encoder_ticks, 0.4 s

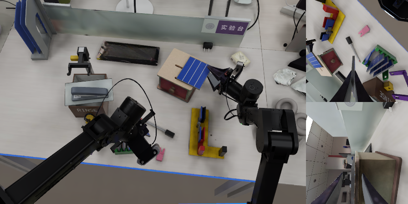R joints -5 130 68 63 -49 91, 550 -219 113, 72 70 -1, -2 1 -100, 40. L joints -42 91 82 -54 2 102, 280 38 174, 28 -34 -90, -50 75 -44, 6. Camera 1 0 953, 44 0 -90, -1 -100 -1
1994,3526,2820,2769,1488,3080,40,1570,3083,2981,1429,2076,3207,6

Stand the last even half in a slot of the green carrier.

1994,3526,2820,2769,1488,3080,40,1572,3082,3026,1273,2018,3403,0
